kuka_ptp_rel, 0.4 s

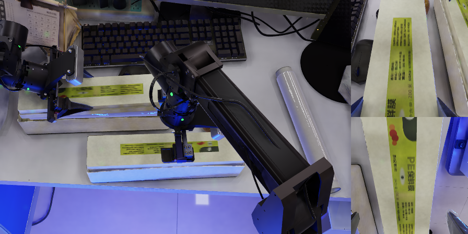R joints 30 124 121 -84 -2 118, 367 -79 125, 0 6 -100, -100 -2 0, 85. L joints -8 130 111 -48 54 72, 485 96 116, 8 -83 -55, -100 -3 -9, 70. Camera 9 -11 848, 49 -10 -87, -5 -100 8

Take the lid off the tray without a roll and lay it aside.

R: PTP_REL {A1 0.13, A2 0.13, A3 -2.52, A4 1.98, A5 0.18, A6 0.15}
R: GRIP(85.5)
L: PTP_REL {A1 0.01, A2 -1.36, A3 -4.92, A4 3.18, A5 -0.13, A6 0.03}
L: GRIP(28.3)
